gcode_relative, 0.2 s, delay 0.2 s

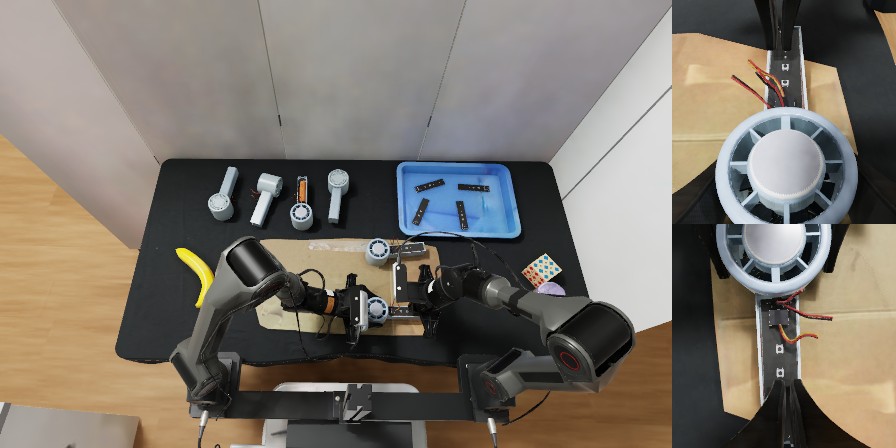R 160 -149 63, 2 24 -97, 100 -2 2, 0. L 158 -64 31, 0 -85 -52, -100 0 0, 59. Camera -110 30 1013, 46 1 -89, 2 -100 0

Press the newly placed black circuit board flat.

T1 G91 G1 X-0.3 Y-0.1 Z-0.6
T2 G91 G1 X0.0 Y0.0 Z0.0 A0.0 B0.0 C0.0 S17.7
